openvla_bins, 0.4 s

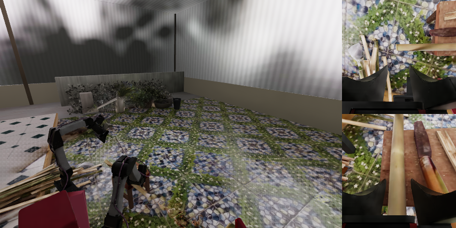R -332 514 1252, -72 8 69, 66 -23 72, 53. L -600 233 1394, 31 64 70, 72 32 -62, 45. Camera 1171, 0 -95 -33

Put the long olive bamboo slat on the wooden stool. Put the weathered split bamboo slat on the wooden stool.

129 102 125 137 129 126 158 128 128 128 128 128 128 135
